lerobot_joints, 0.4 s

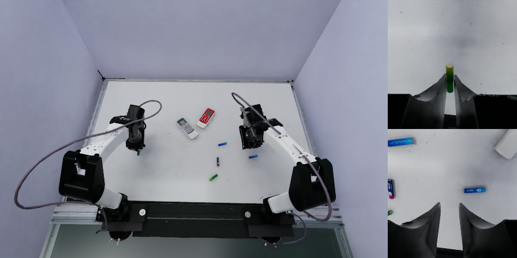R joints 15 84 58 -44 0 6, 280 -227 93, 33 8 -94, 16 -99 -3, 25. L joints -12 86 56 -46 -7 -13, 268 264 77, 26 8 -96, 5 -100 -6, 10. Camera -148 0 962, 51 1 -86, 2 -100 0
{"right_j1.pos": 15.1, "right_j2.pos": 84.4, "right_j3.pos": 58.3, "right_j4.pos": -43.7, "right_j5.pos": 0.3, "right_j6.pos": 6.1, "right_grip.pos": 26, "left_j1.pos": -12.1, "left_j2.pos": 85.8, "left_j3.pos": 56.1, "left_j4.pos": -45.6, "left_j5.pos": -6.6, "left_j6.pos": -13.2, "left_grip.pos": 10}

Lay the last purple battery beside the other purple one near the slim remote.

{"right_j1.pos": 40.4, "right_j2.pos": 89.7, "right_j3.pos": 59.6, "right_j4.pos": -43.5, "right_j5.pos": 11.8, "right_j6.pos": 38.5, "right_grip.pos": 26, "left_j1.pos": 4.5, "left_j2.pos": 91.1, "left_j3.pos": 55.2, "left_j4.pos": -32.0, "left_j5.pos": 1.0, "left_j6.pos": 1.2, "left_grip.pos": 0}
